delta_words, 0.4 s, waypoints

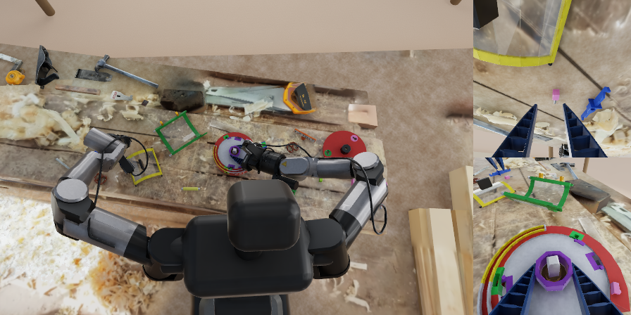R 6 1215 410, -76 50 41, 48 0 88, 45. L -484 1210 430, -21 93 29, -80 1 -60, 33. Camera 1271, 1 95 30, 100 -1 0

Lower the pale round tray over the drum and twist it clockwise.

R right 0 tipaway 0 close 41 L right 0 tipaway 0 open 1
